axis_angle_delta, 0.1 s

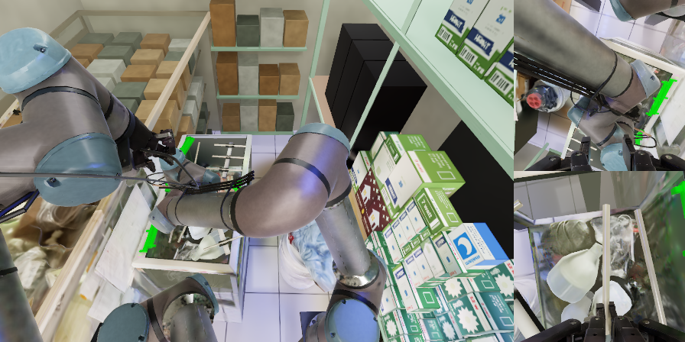R 428 210 35, 0 0 -100, 24 97 0, 6. L 279 172 483, 37 -13 -92, -24 94 -24, 36. Camera -110 -31 894, 66 -2 -75, -2 -100 1

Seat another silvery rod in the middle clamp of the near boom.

right position: 0.0 0.0 1.5; rotation: 0.86 -0.52 0.03 0.3; gripper: 0.0
left position: 0.0 0.0 0.0; gripper: 3.6
